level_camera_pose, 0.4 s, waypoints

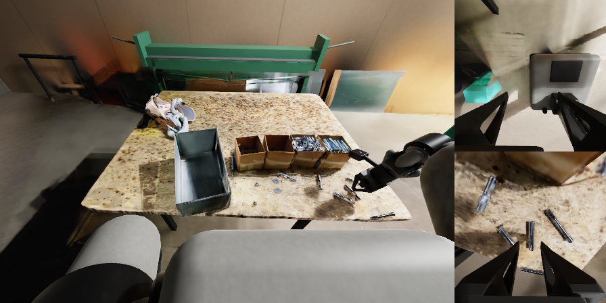R 491 514 322, -6 98 16, 93 0 37, 37. L -174 905 103, 0 99 14, 100 0 1, 89. Base. Camera 564, 0 71 70, 100 0 0
R623628330494598516593500537037 L457726276500599514600500501089 B500500500

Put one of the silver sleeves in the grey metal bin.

R623630330494599515593500536038
